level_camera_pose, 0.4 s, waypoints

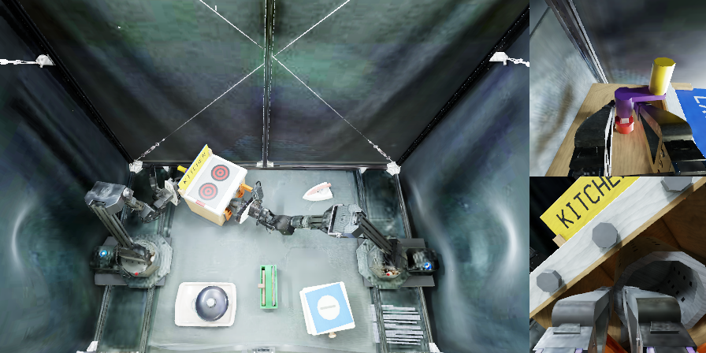R -143 1118 437, -90 2 43, 35 62 70, 8. L -297 1143 546, 59 18 79, 10 -98 15, 21. Camera 1231, 1 90 44, 100 -1 0
R464780359410502543535562570008 L426786387559518579510402515021

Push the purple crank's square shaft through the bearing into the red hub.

R464779359410502543535562570000 L428786385559521578511402517000
